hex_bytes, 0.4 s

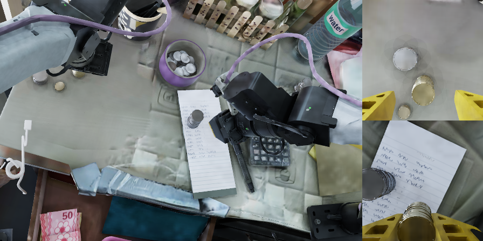R 280 671 247, -19 94 29, 83 -1 56, 25. L -20 657 347, 3 93 35, 100 1 -10, 57. Camera 722, 26 91 32, 96 -27 0

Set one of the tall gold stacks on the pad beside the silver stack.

7E78058127F77EF7FAFFF7FA7FF804800800800638
